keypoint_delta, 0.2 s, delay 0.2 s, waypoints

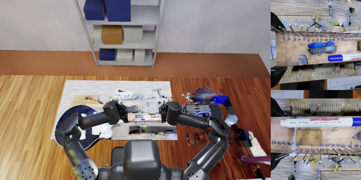R 237 1110 347, -3 100 0, -2 0 100, 72. L -37 1104 342, 32 95 -1, 3 -2 -100, 74. Camera 1257, 2 88 47, 100 -2 0

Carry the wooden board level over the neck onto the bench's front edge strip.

R509499450498500543496499461 L510501451500501548500498465
